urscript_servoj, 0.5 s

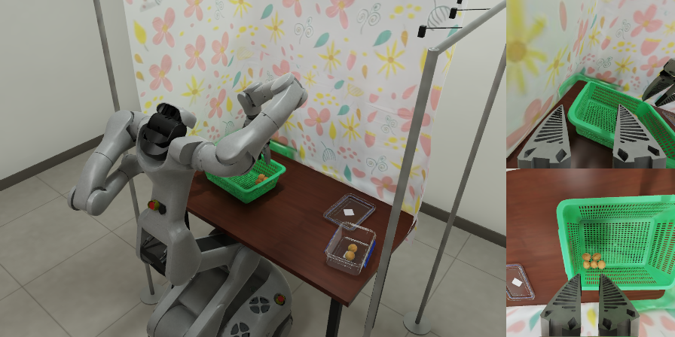R joints 53 -12 -124 -101 13 4 60, 490 26 159, 23 -4 -97, 13 99 -2, 45. L joints 142 -18 -8 -166 -16 30 -10, 351 260 149, 92 1 -38, 14 -94 30, 119. Camera -803 -996 1237, 63 53 -56, 64 -77 0
servoj([0.9179, -0.2042, -2.1724, -1.7550, 0.2288, 0.0654, 1.0527]) # right
rq_move(160) # right
servoj([2.4743, -0.3066, -0.1480, -2.9028, -0.2792, 0.5281, -0.1828]) # left
rq_move(2) # left

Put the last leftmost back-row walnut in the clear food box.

servoj([0.7912, -0.0051, -2.1829, -1.5283, 0.2307, 0.0568, 1.0168]) # right
rq_move(155) # right
